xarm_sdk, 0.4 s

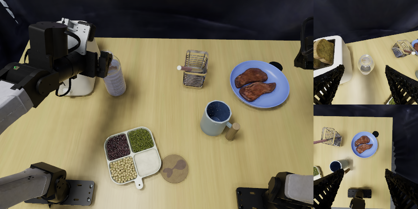R 275 -354 302, 42 2 -91, 1 -100 -2, 94. L 345 211 237, 80 -23 -56, -27 -96 0, 94. Camera -88 2 713, 50 4 -87, 5 -100 -2
right.set_servo_cartesian([275.2, -353.5, 302.0, -179.0, -25.0, 0.2])
right.set_gripper_position(850)
left.set_servo_cartesian([344.9, 211.5, 237.3, 179.8, -56.1, -15.8])
left.set_gripper_position(850)

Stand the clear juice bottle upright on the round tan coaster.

left.set_servo_cartesian([364.3, 204.9, 221.4, 179.8, -56.1, -15.8])
